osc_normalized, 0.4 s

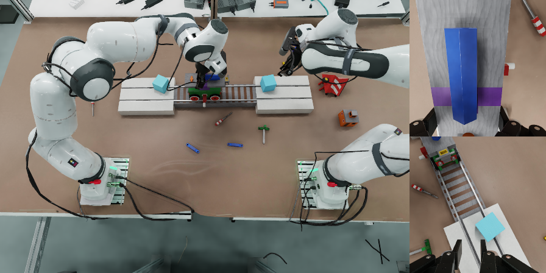R 406 -301 262, 12 29 -95, 91 -41 -1, 29. L 422 76 163, 0 26 -96, -100 -2 0, 77. Camera -248 14 1157, 36 2 -93, 1 -100 -2

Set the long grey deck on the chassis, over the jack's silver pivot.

[0.000, 0.000, 0.000, 0.000, 0.000, 0.000, 0.35, -0.001, -0.001, -0.016, 0.000, 0.000, 0.000, 0.17]
